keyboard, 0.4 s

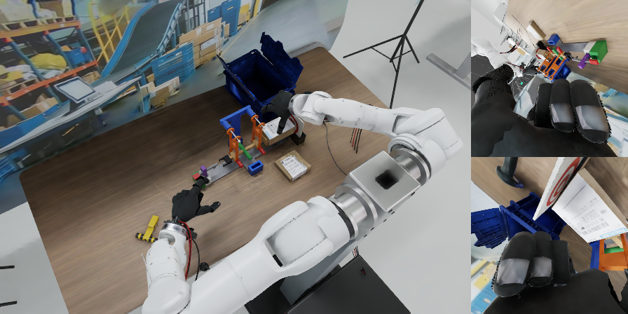R 179 1035 830, -3 100 -4, 52 -1 -86, 90, tips -61 -86 189, -53 -207 190, -19 -128 102, 4 -122 105, 16 -120 95. L -84 973 461, 84 33 43, -42 -9 90, 67, tips -39 94 196, -37 180 201, -21 118 118, -1 114 120, 10 115 110. Camera 1187, 0 85 53, 100 0 0

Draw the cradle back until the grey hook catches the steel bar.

R> d17 r1 s16 i5 q13 l1 x51 thumb 38 -27 4 index 35 33 4 L> z3
